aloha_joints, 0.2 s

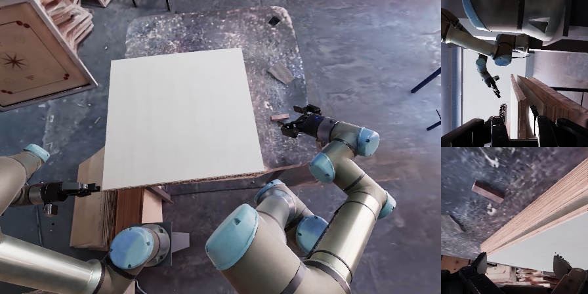R joints 38 -117 146 -120 -38 -89, 423 -262 191, 62 48 -62, -62 79 0, 88. L joints 141 -55 108 -54 -132 87, 213 469 100, 5 -100 -2, -5 1 -100, 34. Camera 19 6 1012, 34 -2 -94, -6 -100 0
[2.462, -0.959, 1.882, -0.944, -2.307, 1.524, 0.38, 0.665, -2.050, 2.554, -2.091, -0.668, -1.551, 1.00]

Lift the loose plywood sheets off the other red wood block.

[2.461, -0.931, 1.873, -0.926, -2.309, 1.548, 0.37, 0.665, -2.050, 2.554, -2.091, -0.668, -1.551, 1.00]
